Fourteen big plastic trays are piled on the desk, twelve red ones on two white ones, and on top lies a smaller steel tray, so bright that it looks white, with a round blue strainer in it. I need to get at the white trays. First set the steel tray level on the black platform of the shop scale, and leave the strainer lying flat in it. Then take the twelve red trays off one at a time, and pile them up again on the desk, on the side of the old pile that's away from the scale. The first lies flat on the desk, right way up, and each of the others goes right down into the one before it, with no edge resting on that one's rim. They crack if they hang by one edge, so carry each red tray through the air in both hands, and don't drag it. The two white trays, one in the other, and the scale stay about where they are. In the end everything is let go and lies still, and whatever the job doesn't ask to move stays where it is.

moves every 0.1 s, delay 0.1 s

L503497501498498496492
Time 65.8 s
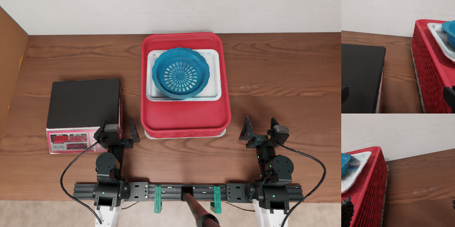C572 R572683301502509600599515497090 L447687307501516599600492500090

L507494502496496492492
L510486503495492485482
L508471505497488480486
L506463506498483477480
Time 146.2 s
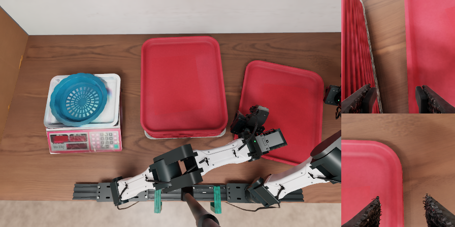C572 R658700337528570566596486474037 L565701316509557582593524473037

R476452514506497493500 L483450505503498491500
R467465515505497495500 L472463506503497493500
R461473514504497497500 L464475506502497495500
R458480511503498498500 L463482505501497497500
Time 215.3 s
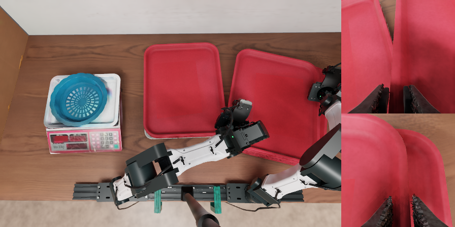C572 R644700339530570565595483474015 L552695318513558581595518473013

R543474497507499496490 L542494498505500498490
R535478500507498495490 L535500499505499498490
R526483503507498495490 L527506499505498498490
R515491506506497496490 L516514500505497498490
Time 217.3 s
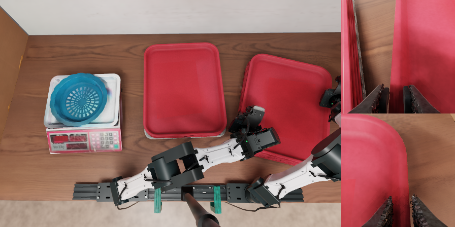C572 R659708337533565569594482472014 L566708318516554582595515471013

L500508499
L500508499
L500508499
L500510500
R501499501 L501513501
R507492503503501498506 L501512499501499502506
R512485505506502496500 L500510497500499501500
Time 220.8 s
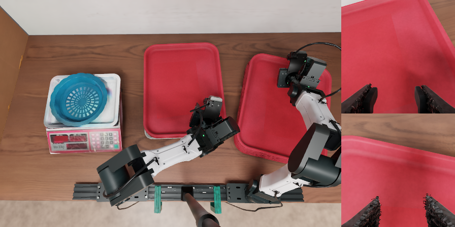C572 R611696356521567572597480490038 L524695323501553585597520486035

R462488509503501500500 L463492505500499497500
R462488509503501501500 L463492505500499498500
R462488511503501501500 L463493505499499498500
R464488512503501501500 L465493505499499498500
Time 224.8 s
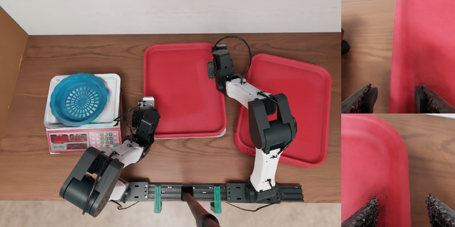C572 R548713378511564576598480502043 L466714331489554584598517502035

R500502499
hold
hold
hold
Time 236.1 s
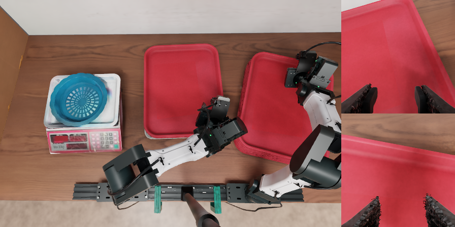C572 R616693355521567571598482488038 L530693322504553584597519483035

R464489508503501499500 L462489507500498497500
R464489507503501499500 L463490506500498497500
R465489507503501499500 L463491506499498498500
R465489507502501499500 L463491506499498498500
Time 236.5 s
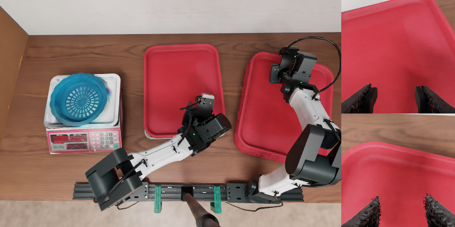C572 R602693359518567572598482492038 L517692324500553585597519488035

R464489509502501499500 L463492506
R465489510502501498500 L464492505500499498500
R466489512503501499500 L464493505500499498500
R467489515503501499500 L464494505500499498500
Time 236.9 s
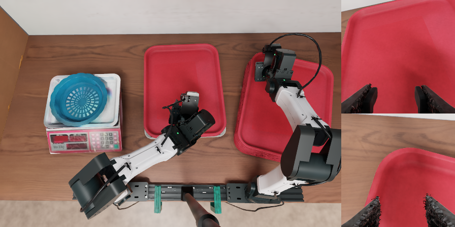C572 R588693362516566573598481496038 L504692326497553585598519492035

R467492516 L464494505499499498500
R466495516501501499505 L464494504499500499500
R465496516501501499505 L465494504500500498500
R467495516501501499500 L466495504500500498500
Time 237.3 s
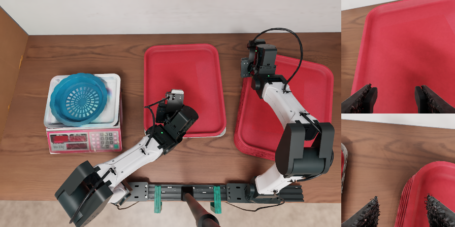C572 R574692367514565575598481499042 L491691328493553584598518496035

R467495516501501499500 L467496504500500499500
R467495516501501499500 L467496504499500499500
R465495516501501499500 L466497504
R464496516501501499500 L466497504500501498500
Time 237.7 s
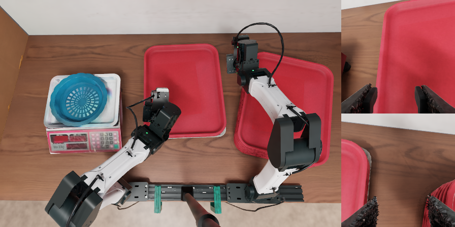C572 R561692372511566575598480502043 L479691329489553584598518501035

R464497516502500499500 L467499503500501499500
R474502513 L477505502
R484508509 L485510501500503499500
R495520507501503499500 L494523500499504499500
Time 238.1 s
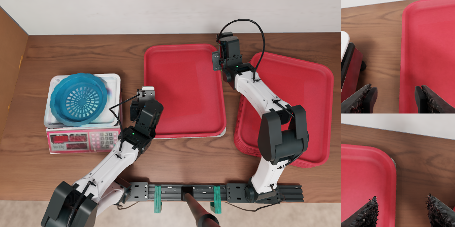C572 R549694376509566575598480506043 L468693331487553584598518504035

R500528506502503499500 L497533499499503499500
R502533502 L499539499497503500500
R504540495497502498500 L498539497496503500500
R504539494496502498500 L498530498497502500500
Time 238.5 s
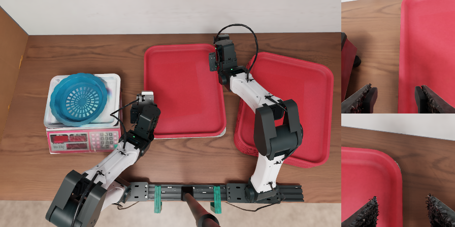C572 R547700379509563578598481504043 L467702331488552585598517503035

R503532495497502499500 L499525499
R503526496498502499500 L499520500
R503522495498502499500 L499517499
R503521495498502498500 L499513499
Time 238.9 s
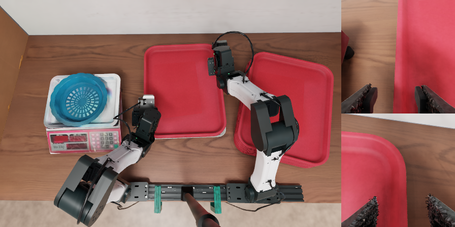C572 R547708379509563577598481504043 L467710331488553584598517503035

R503519495498502498500 L499512500
R503518495498502498500 L499511500
R503518495498502498500 L499511500
R503518495498502498500 L499510499
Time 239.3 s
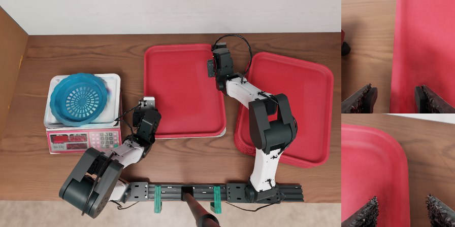C572 R547711379510563577598481504043 L467714331488553584598517503035

R503517495497501498500 L499508500
R503514495497501499500 L499505500
R503510495 L499503500
R503509495
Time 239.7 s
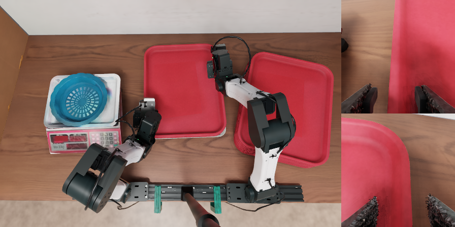C572 R547714379510564576598480504043 L467716330488553584598518503035

R503509495
R503509495
R502507497
R502505498
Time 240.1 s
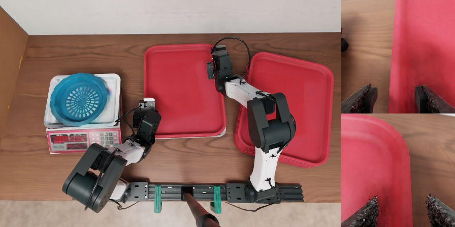C572 R548715378510565576598480504043 L466716330488554584598518502035

R502503499
R502502499
R502502499
R501502499
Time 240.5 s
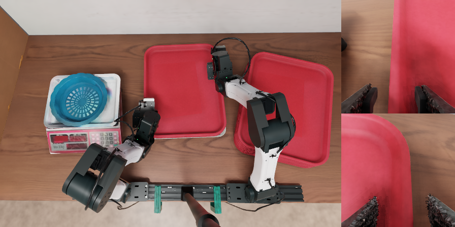C572 R548715378510565576598480504043 L466716330490554583599517501035

R501501499
R501502499
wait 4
R500501499500500499460 L500499500501500500464
R500501499500500499460 L500499500501500500464
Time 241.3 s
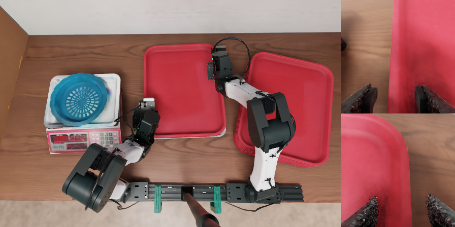C572 R548715377511565575598480503030 L466716330490554584599517501024

R499480507505500501484 L501485505504499498487
R497462514510500501486 L503470511508499497487
R497450512508500501486 L503455509506499498487
R499438509506500500486 L503443508505500499490
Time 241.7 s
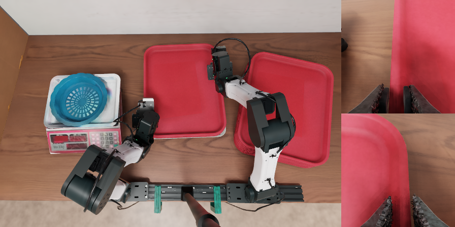C572 R548716377510565575598481503016 L466715330490554583599516502013

R501425508506501499490 L504432509506500499490
R502428511509501499490 L505444512508500498490
R502420513511500498490 L505440513509500498490
R503429513511500498490 L505451513508500499490
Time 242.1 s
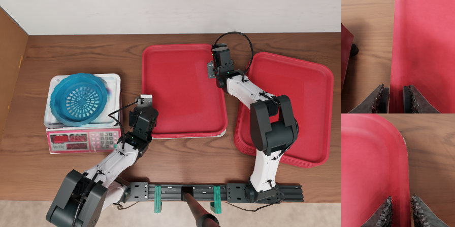C572 R547710375510571570598482504015 L465704328489558581599517501013

R504424511511500498490 L506444511508500499490
R504429512512500498490 L506451512508500499490
R506423510511500498490 L507444510508500499490
R506429511512500498490 L507451511508500499490
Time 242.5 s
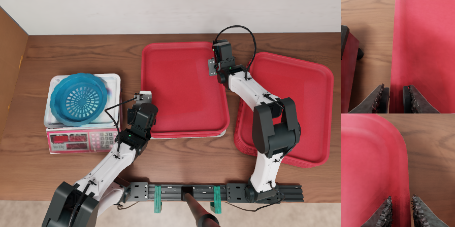C572 R547705375510572568598482505015 L465699328489560579598517500013

R512431509513501499490 L512454510509500499490
R520435506512501499490 L517458509509501499490
R531441500511502498490 L528463506509502499490
R538445496512502498490 L537467505509502499490
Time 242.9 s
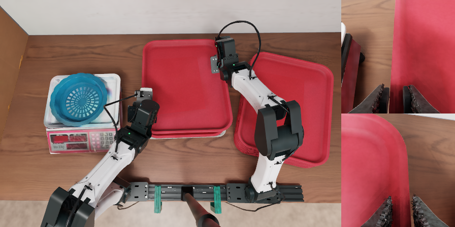C572 R550699375511572568598481504015 L468693328490560580598517499013

R544453493511503499490 L542472504508503499490
R545460492509503499490 L543477503506503499490
R544461492509502499490 L542478502506502499490
R544461491509502499490 L543478502506502499490
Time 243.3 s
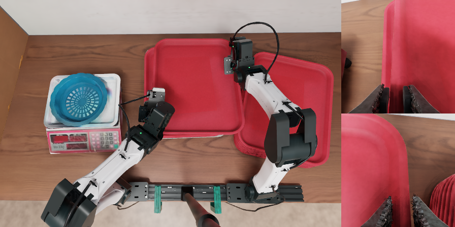C572 R563697371514571569598481500015 L479691328493558581598517496013

R544459492510502498490 L543478502506502499490
R543459492510502498490 L542478502506502499490
R542459492510501498490 L541479501507501499490
R542459492510501498490 L542479501507501499490
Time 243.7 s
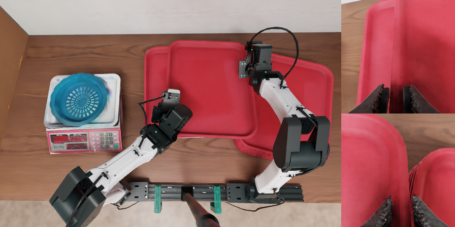C572 R578697366517572568598481495015 L492691326497558581598518491013

R542460492510501498490 L542479500506501499490
R542461492510501498490 L542480500506501499490
R542461492510501498490 L542481500506501498490
R542460492510501497490 L542481500506501498490
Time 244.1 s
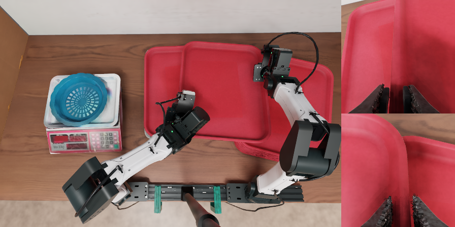C572 R592697361519572567598482491015 L504692325500558581598518487013

R541460492511500497490 L541480500506501498490
R541460492511500497490 L542480499506501499490
R541460491510500497490 L543481498506501498490
R541460492510500496490 L542481498507501498490
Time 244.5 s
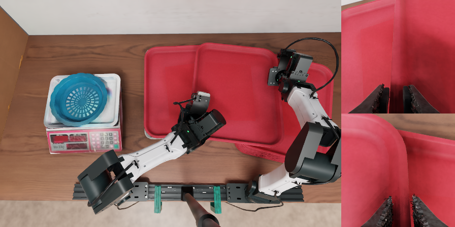C572 R605697356521572566598483487015 L517692324503558581597518483013

R540460491510500496490 L542482498506501498490
R541461491510500496490 L542482498506501498490
R541462491510500495490 L543482498506501498490
R541462491510500495490 L543483497506501498490
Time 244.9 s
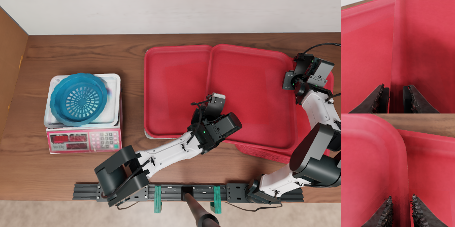C572 R621697350524572566597484482015 L531692322507558581596518479013

R540463492509499495490 L543483497506500498490
R540464493509499495490 L543483497506500498490
R540464496509499495490 L543483498506500498490
R542465498509499495490 L543483499507500498490
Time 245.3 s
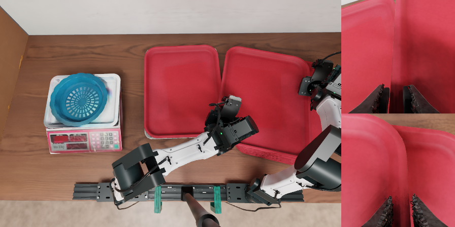C572 R634696344528571565596483477015 L542692320510559580595518475013

R541467499508499496490 L542484499507500498490
R541469497507499496490 L542485498507500498490
R541470497507498496490 L542486497506500498490
R541470497507498496490 L542486497506500498490
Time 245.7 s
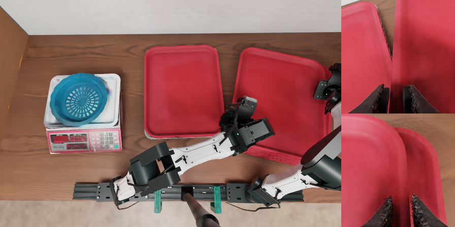C572 R647696339531570565595483474015 L555692319513558580594517472013

R532475499507498496490 L535492497506499498490
R525478502507497496490 L527498498507499498490
R515487505507497496490 L517507499507498498490
R509490509507496496490 L511512502507497498490
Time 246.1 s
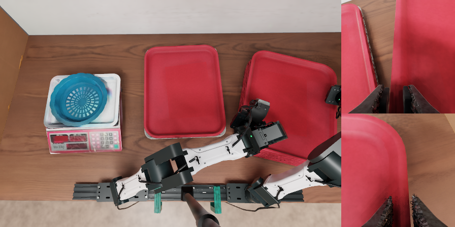C572 R658698335532570564594483471014 L565695318516558580594517469013

R505490508507496496490 L507510501506497499490
R501494505505497497490 L503510499505498500490
R500496503504497498490 L501511498505498500490
R500493503503497499490 L501508498505498501490
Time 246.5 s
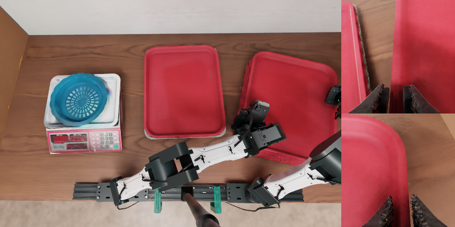C572 R660701337534567566594482471014 L567700319516557581594516470013

R500494502503497499490 L501507498504498501490
R500496502503497499490 L501508497504498502490
R500496501502497499490 L501508497504498502490
R499497501502498499490 L501509498503498502490
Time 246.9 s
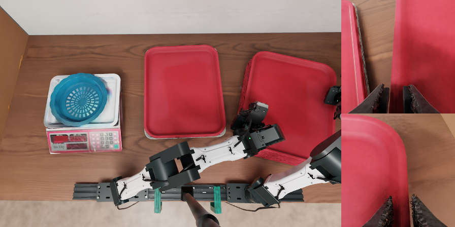C572 R660702337533566568594482471014 L567701319516556582594515471013

R499499502502498498490 L501511498503498501490
R500501502 L501513499503499501490
R500502502 L501513499503499501490
R499502501 L501511499
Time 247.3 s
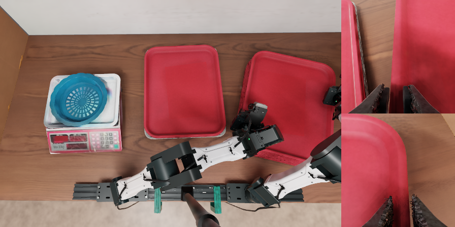C572 R660703338533565569594483471014 L567703319516555582594515471013

L501509499
R499498500 L501507498
R499498500 L501506498
R499498500 L501505498
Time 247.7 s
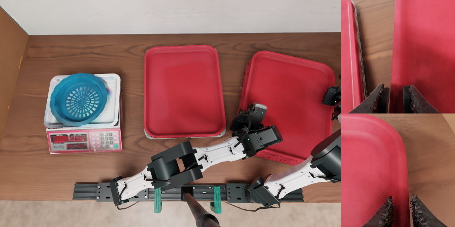C572 R660704338533564569594483471014 L567704319516554582595515471012

R499498500 L500505498
R499498500 L501506498
R499498500 L501505498
R499498500 L500505498
R499498500 L500505498
R504492503502500498506 L501503497501499501507
R509486505505501498500 L501500495
R509487505505501498519 L501500495500499500520
R508487505505501498519 L501501496500499500520
R507489504504501499511 L502500496500499500511
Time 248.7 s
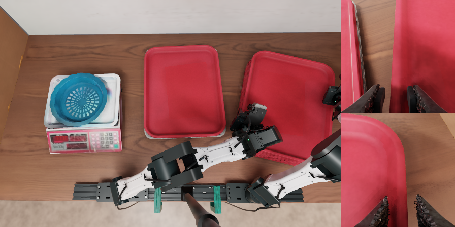C572 R660703338534563570594481471027 L567705319516554583594516472026

R506490503504501500500 L502499496
R507490503504502500500 L502497496
R506490504504502500500 L503497496
R503485503502501501500 L503489497
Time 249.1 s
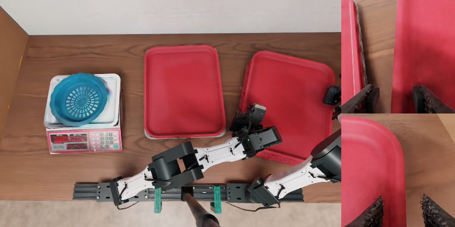C572 R660703339534562570594480472033 L566705319514554583595517472031

R501480502 L504481498
R498466502500499500500 L504464501501500498505
R496452503500499499500 L504448503502500497505
R492446506502498497506 L498447504502500496500
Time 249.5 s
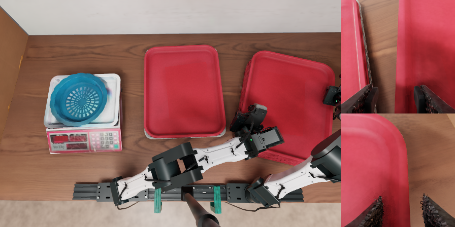C572 R659703337529569566595486472033 L566702318511556582594521472035

R489443509505498494506 L492449505503499495500
R476452514505497493500 L480456506503498494500
R465464517505496494500 L470461507503497494500
R458474517504496496500 L461469507503497495500
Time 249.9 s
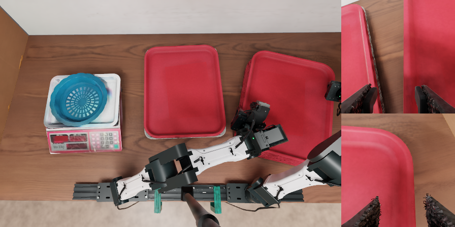C572 R655694340530567568595483475038 L564696318512556582594520472035

R456483513503498498500 L456477511502496497500
R457486511502499499500 L454482512502496498500
R459486510 L456483511502496498500
R459483511503500499500 L457483509502496498500
